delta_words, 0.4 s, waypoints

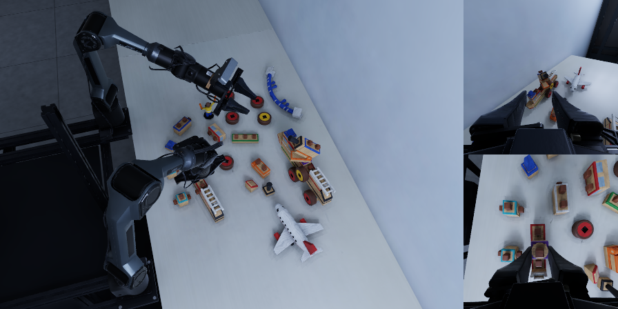R -104 1052 629, -12 96 25, 88 -2 48, 30. L 48 851 754, 87 35 -35, -43 17 -89, 48. Camera 1129, 0 83 56, 100 0 0

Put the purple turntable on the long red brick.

R left 2 up 5 tipaway 0 close 11 L up 1 tipleft 1 open 1
